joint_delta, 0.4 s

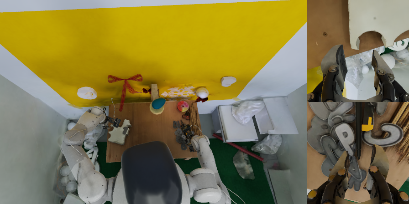R joints -112 -59 91 -110 -64 -10 67, 318 -295 35, 34 13 -93, 36 -93 0, 20. L joints 20 -53 29 -53 86 -46 19, 447 336 57, -4 -17 -99, -94 33 -1, 42. Camera 35 -28 1402, 41 0 -91, -4 -100 -2

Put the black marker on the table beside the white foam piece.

R502498495509495500492499 L504485504519498502509498
